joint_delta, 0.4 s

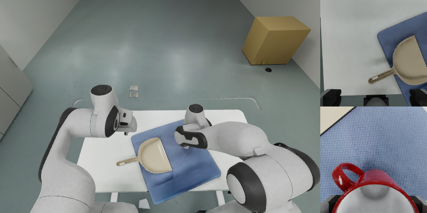R joints 18 -5 -3 -148 0 143 -9, 426 -133 92, 0 0 -100, 94 -34 0, 68. L joints 0 -42 -1 -145 1 102 45, 329 244 314, 0 3 -100, -3 -100 -3, 78. Camera -72 43 989, 64 -1 -77, -1 -100 0

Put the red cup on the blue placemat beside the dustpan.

R524415536458506457555487
